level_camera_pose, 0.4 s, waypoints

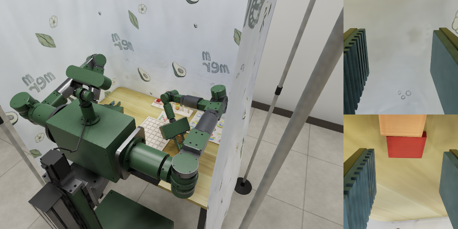R 55 955 802, 33 76 -55, 86 0 51, 34. L -345 886 1098, 17 27 95, -98 0 17, 33. Camera 997, 0 67 75, 100 0 0
R514739450533576445586500551034 L414722525517527595402500517033

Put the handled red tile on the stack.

R517743445533576444586500550033 L414722525517527595402500517032
